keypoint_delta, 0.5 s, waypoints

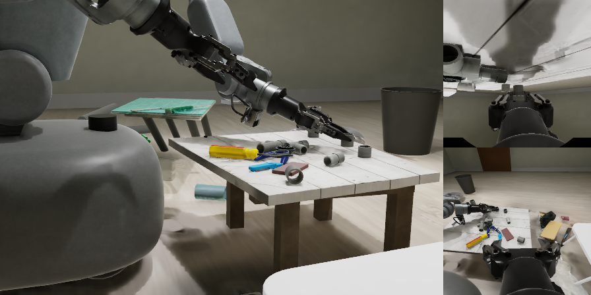R 26 70 870, 69 59 41, 49 3 -87, 97. L 279 208 1189, 83 38 -41, 44 0 90, 27. Camera 459, 0 19 98, 100 0 0

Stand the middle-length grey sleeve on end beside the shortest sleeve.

L506515502499499499507498510
